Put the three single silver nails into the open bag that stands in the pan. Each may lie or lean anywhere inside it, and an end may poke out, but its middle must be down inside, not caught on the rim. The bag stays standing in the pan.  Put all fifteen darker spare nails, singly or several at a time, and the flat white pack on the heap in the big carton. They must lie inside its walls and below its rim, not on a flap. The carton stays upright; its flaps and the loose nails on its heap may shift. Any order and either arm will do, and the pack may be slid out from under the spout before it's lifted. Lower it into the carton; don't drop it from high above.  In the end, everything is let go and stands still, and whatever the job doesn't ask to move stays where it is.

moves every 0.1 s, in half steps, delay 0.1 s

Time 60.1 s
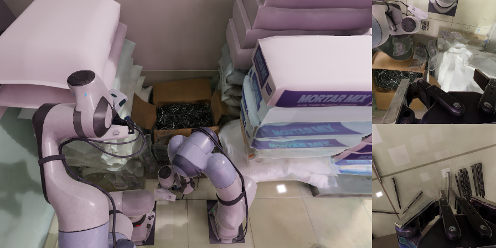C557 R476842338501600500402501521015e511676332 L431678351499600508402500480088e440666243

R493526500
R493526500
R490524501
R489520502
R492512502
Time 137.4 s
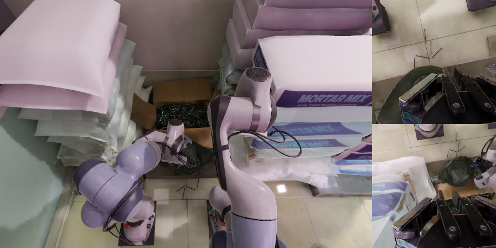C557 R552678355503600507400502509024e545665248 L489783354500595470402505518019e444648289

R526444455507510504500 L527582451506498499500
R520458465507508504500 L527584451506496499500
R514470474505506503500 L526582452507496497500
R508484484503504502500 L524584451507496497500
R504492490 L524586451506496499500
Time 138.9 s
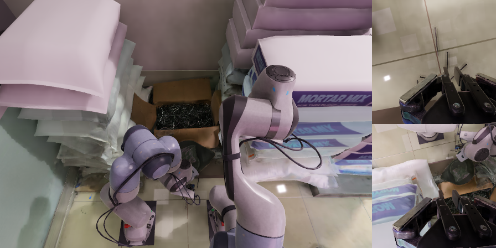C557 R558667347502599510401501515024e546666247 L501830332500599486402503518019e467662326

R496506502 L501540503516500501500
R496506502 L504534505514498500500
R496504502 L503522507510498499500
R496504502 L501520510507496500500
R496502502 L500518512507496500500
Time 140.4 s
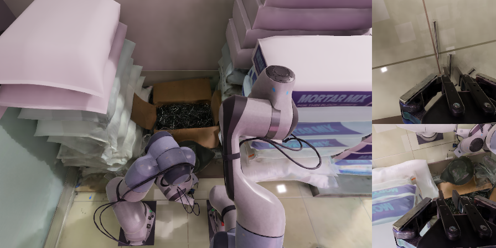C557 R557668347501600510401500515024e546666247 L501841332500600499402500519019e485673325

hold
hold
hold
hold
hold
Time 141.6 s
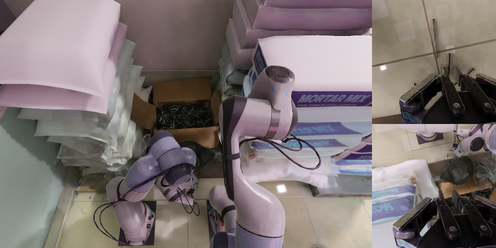C557 R557668347501600510401500515024e546667247 L500842332500600500402500518019e486674325

L503512502
L503512502
L505512503
L505512503
L505512503
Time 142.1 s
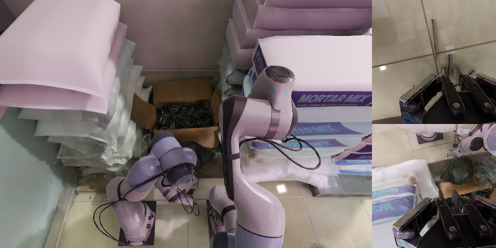C557 R557668347501600510401500515024e546667247 L500843332500600500402500518019e488676326

L505512503
L503512502
L503512502
L503510502
L505510503
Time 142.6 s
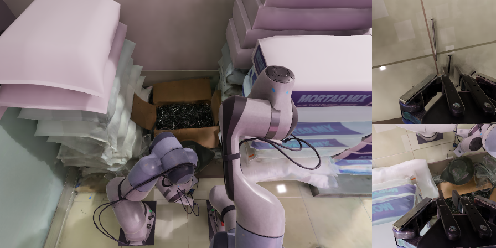C557 R557668347501600510401500515024e546667247 L500844332500600500402500518019e488677326

L505510503
L503510502
L503510502
L503510502
L504510500
L504510500
L504510500
L504510500
L504510500500502500481
L504510500500502500481
L504510500500502500482
L504510500
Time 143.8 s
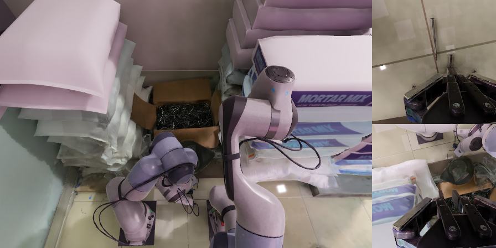C557 R557668347501600510401500515024e546667247 L500844332500600500402500518002e487676327

L504510500
L504510500
L504510500
L503510499
L503510499
L503510499
L503510499
L503508499
L503508499
L503508499
L503492499
L503474499497502501498
L504432498484502499498
L502390497471502501498
L503362502465502499498
L496348517467502496498
L479380525481504497498
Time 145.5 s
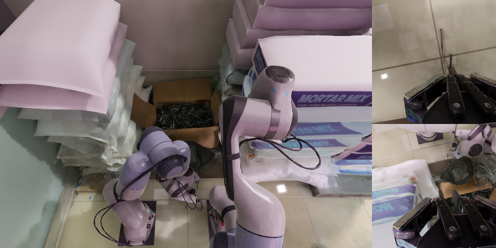C557 R557668347501600510401500515024e546667247 L504836329500599485401502516002e476668329

L465424518493506500498
L463464502501506503498
L473484487501508503498
L483488487501508503498
L485488493501506503498
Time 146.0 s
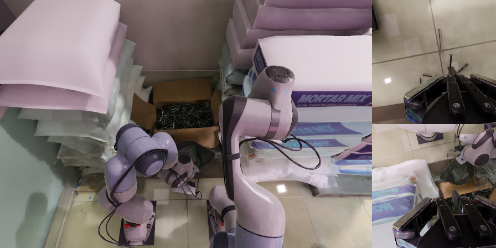C557 R557668347501600510401500515024e546667247 L503825332502598479401505516002e460659327

L486486500
L488486504
L488488507
L491492506
L495496504
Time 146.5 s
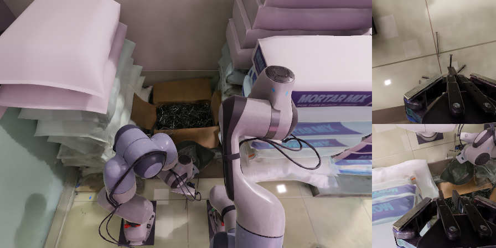C557 R557668347501600510401500515024e546667247 L501824332500598480402504518002e459658325

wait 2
L504504498
L504504498
L504504498
L504504498
L504504498
L504504498
L503504499
L503504499
L503504499
L503504499
L503504499
L503504499
L504502500
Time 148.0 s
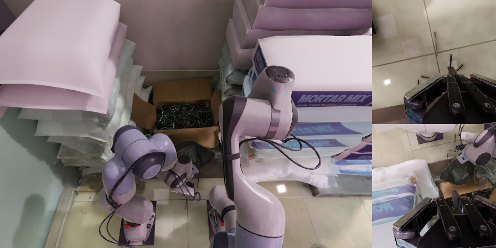C557 R557668347501600510401500515024e546667247 L500823332500598480402504518002e458657323

L503502502
L505500503
L505500503
hold
hold
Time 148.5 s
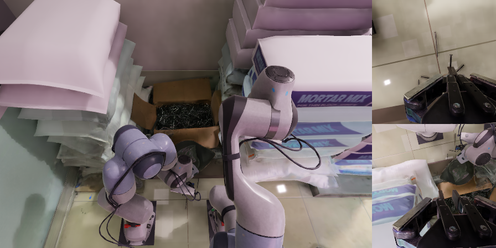C557 R557668347501600510401500515024e546667247 L501823332500598480402504518002e458657324

hold
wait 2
L500466507498500499498
L502434515496500500498
L501392529493502500498
L494360543494502501498
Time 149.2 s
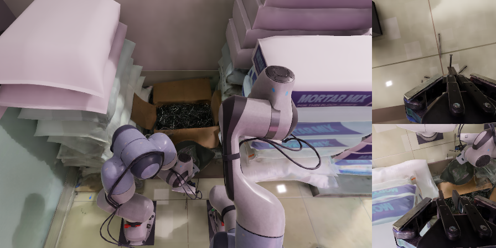C557 R557668347501600510401500515024e546667247 L503820331502597475402507516002e457656321

L487346558498504503498
L484342566501504506498
L489354576503504507498
L496368588502502504498
L500398593
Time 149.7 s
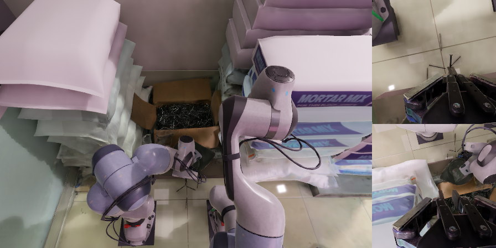C557 R557668347501600510401500515024e546667247 L505796342502595469402507517002e450649298

L498426596505502503498
L499446592507502504498
L501462591507502504498
L507474590507502504498
L510482592506500506498
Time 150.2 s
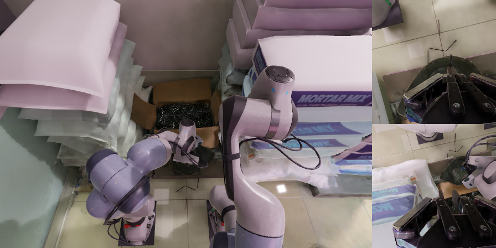C557 R557668347501600510401500515024e546667247 L506782359503597474402507518002e449649297

L514488594504498505498
L516492598504498505498
L518496599505498503498
L517498601505496503498
L518498602507496504498
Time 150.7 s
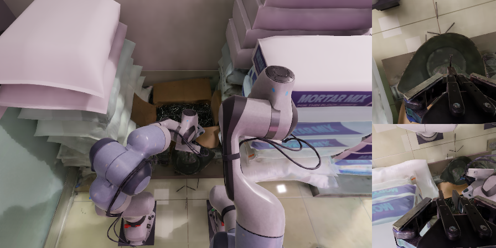C557 R557668347501600510401500515024e546667247 L508780376502598479402506519002e448650309

L518496602507496504498
L520496603510498504498
L520496603510498504498
L518496602508498505498
L521494601508498505498
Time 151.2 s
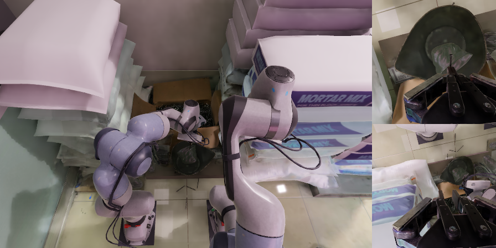C557 R557668347501600510401500515024e546667247 L511779394502599484402505519002e447654323

L521494601508498505498
L523494598508498505498
L523494598508498505498
L525494599507498507498
L523494598507498507498
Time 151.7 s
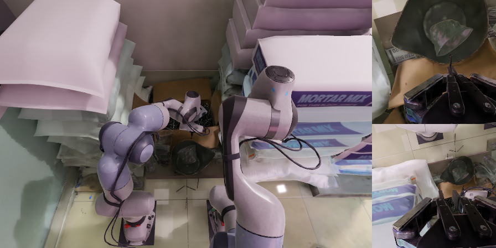C557 R557668347501600510401500515024e546667247 L514778413503599489402505519002e447660334

L524494600509498508498
L525494602509496508498
L524494600510496506498
L525502602510498506498
L525510602510498506498
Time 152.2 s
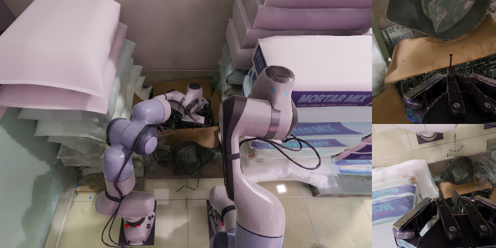C557 R557668347501600510401500515024e546667247 L517778430503600494402504519002e449668345

L525514599509498508498
L524532593509498508498
L522546588507498507498
L520548572506498506498
L518556557505498508498
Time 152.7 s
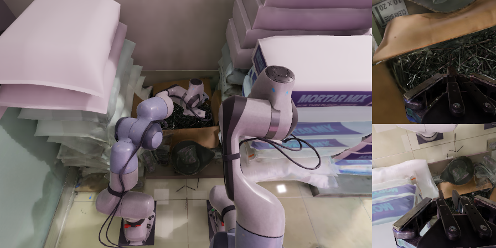C557 R557668347501600510401500515024e546667247 L519783446503600498402503519002e452678354

L516556546505498508498
L515550536505500508498
L514538530506500506498
L513530525506500506498
L512522522508500505498
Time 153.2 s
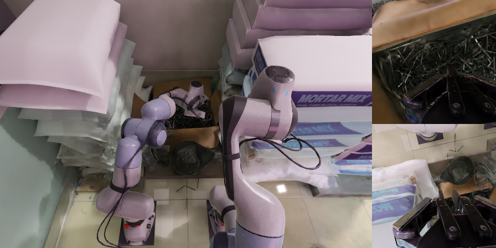C557 R557668347501600510401500515024e546667247 L520795452502600496402503518002e455688361

L512518519508500505498
L511514516508500505498
L509512515507500507498
L509510515507500507498
L511510516507500507498
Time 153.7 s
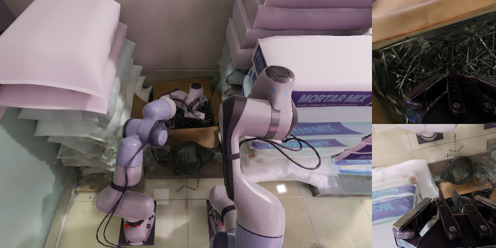C557 R557668347501600510401500515024e546667247 L520800453503600496402503518002e455691362

L512510515508500505498
L512506515508500505498
L510500514508500505498
L510496514507500507498
L510492514507500507498
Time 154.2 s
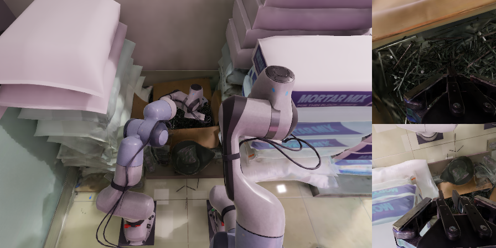C557 R557668347501600510401500515024e546667247 L520802453503600497402503518002e456692363

L510492514507500507498
L510494511507500507498
L509496508506500506498
L507498504
hold
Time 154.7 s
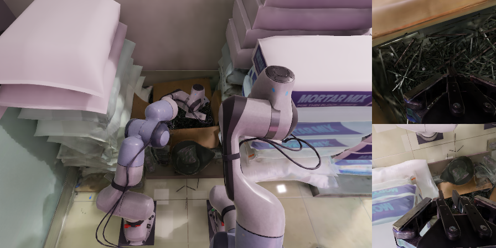C557 R557668347501600510401500515024e546667247 L521801454500600500402500519002e457692363

hold
L494500501
L494500498
L497498498
L498498496
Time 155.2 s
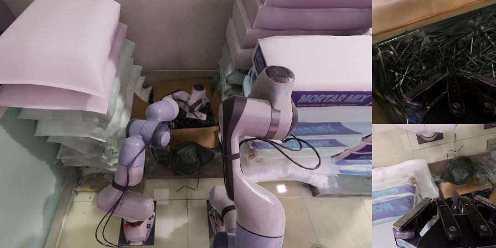C557 R557668347501600510401500515024e546667247 L521801455499600500402499518002e458693363

hold
hold
hold
hold
hold
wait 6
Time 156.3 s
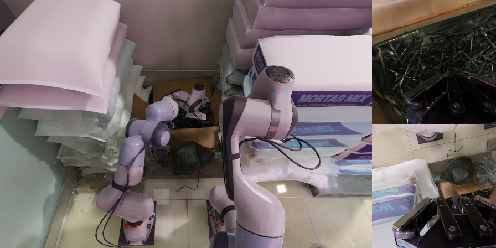C557 R557668347501600510401500515024e546667247 L521801455500600500402500518002e458693363

L499500497500500500516
L499500497500500500516
L499500497500500500516
hold
hold
